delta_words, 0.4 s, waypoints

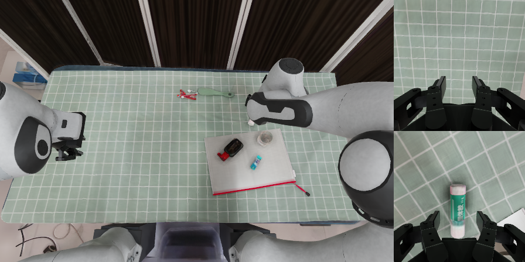R 279 832 378, -1 100 -1, 88 1 -47, 56. L -364 664 182, 0 100 0, 3 0 -100, 41. Camera 878, 2 94 33, 100 -2 0

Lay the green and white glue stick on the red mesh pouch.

R right 1 down 20 away 2 tipaway 1 tipright 1 close 40 L right 0 tipaway 0 open 1
